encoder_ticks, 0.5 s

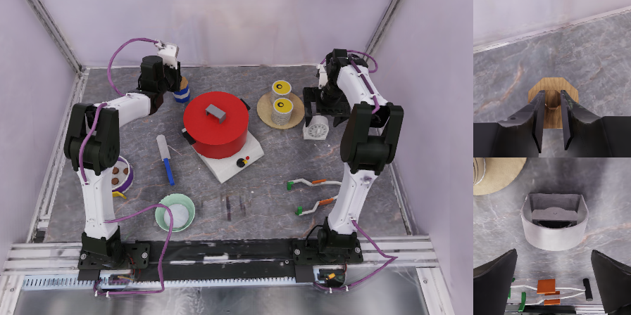R joints -5 120 101 -62 0 -2, 407 -338 96, 16 1 -99, -4 -100 -2, 87. L joints -13 126 87 17 1 2, 599 155 113, 89 -26 -37, -28 -96 -1, 19. Camera -150 -31 903, 47 -2 -88, -2 -100 1
1990,3409,3193,1338,2043,2030,87,1895,3482,3042,2242,2061,2074,19

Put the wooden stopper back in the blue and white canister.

1990,3409,3193,1338,2043,2030,87,1895,3490,3042,2246,2061,2073,0
